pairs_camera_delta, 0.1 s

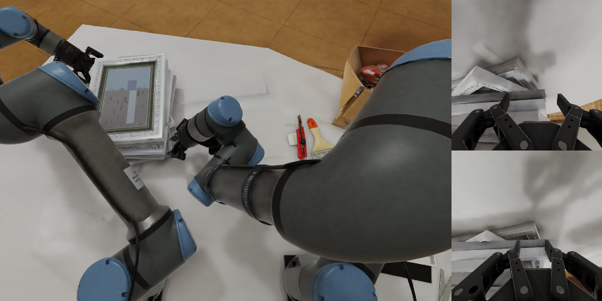R -183 -13 749, -61 27 74, -9 91 -40, 50. L -485 -296 888, 68 43 60, 21 -89 40, 88. Camera 754, 0 -42 -91

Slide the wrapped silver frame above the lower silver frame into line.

R: position x=-1 y=+13 z=+4 rotation rx=+0.7 ry=-1.1 rz=+4.3 | L: position x=-3 y=-6 z=+7 rotation rx=+0.0 ry=+0.1 rz=+1.7 grip=-38
